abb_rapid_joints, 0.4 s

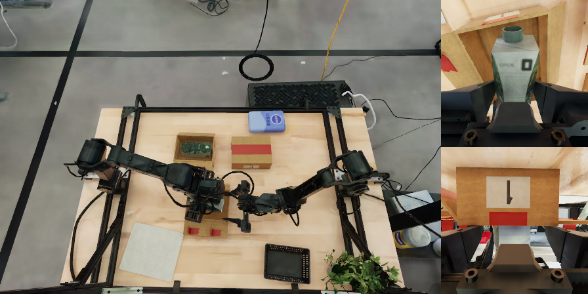R joints 16 115 43 50 17 7, -87 16 74, 3 93 -37, -100 3 -1, 80. L joints -8 102 74 -47 1 4, -73 91 98, -6 -23 -97, 97 -24 -1, 49. Camera -290 16 1059, 41 2 -91, 1 -100 -2
T_ROB_R: MoveAbsJ [16.4,115.1,43.2,49.6,16.6,7.3], vmax, fine, tool0;
T_ROB_R: g_MoveTo 79.8;
T_ROB_L: MoveAbsJ [-7.9,102.4,73.7,-47.3,0.9,4.1], vmax, fine, tool0;
T_ROB_L: g_MoveTo 49.2;

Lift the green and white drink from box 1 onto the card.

T_ROB_L: MoveAbsJ [-7.9,100.2,84.4,-59.7,0.8,3.8], vmax, fine, tool0;
T_ROB_L: g_MoveTo 6.2;
